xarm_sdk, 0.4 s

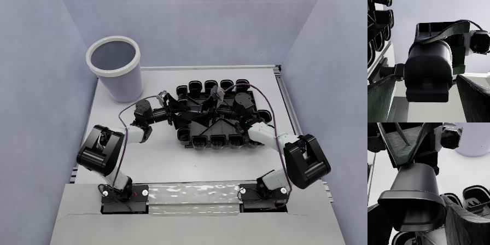R 285 -8 236, 21 98 -3, 97 -22 -13, 59. L 280 23 234, 27 -96 1, 11 4 99, 85. Camera -169 45 960, 49 0 -87, -2 -100 -1
right.set_servo_cartesian([284.9, -7.8, 235.7, -104.0, -82.2, 1.4])
right.set_gripper_position(582)
left.set_servo_cartesian([280.2, 22.8, 233.9, 89.2, 6.5, 15.6])
left.set_gripper_position(841)

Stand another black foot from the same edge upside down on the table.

right.set_servo_cartesian([288.6, -6.1, 239.2, -98.8, -83.7, -4.3])
right.set_gripper_position(178)
left.set_servo_cartesian([287.2, 16.1, 240.6, 88.1, 6.3, 17.3])
left.set_gripper_position(846)
